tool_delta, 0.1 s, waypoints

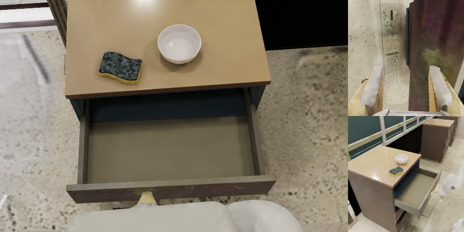R -78 1232 296, -3 90 43, -7 -43 90, 84. Camera 1055, 0 90 44, 100 0 0

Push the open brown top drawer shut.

R501531515501501502501
